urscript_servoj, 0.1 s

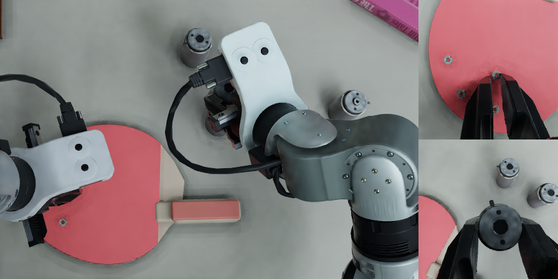R joints -56 -44 4 -1 96 91 -43, 348 -134 114, 58 25 -77, 41 -91 1, 32. L joints -74 47 -68 -9 -57 55 -19, 274 18 28, 13 -47 -87, -97 -25 0, 7. Camera 147 -3 733, 24 -17 -96, -6 -98 16
servoj([-0.9731, -0.7664, 0.0698, -0.0208, 1.6741, 1.5967, -0.7479]) # right
rq_move(155) # right
servoj([-1.2877, 0.8189, -1.1796, -0.1640, -1.0026, 0.9653, -0.3392]) # left
rq_move(232) # left

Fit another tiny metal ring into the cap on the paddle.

servoj([-0.9730, -0.8101, 0.1541, -0.1181, 1.7543, 1.5469, -0.6968]) # right
rq_move(166) # right
servoj([-1.3356, 0.8448, -1.1451, -0.1894, -1.0527, 1.0102, -0.3567]) # left
rq_move(246) # left
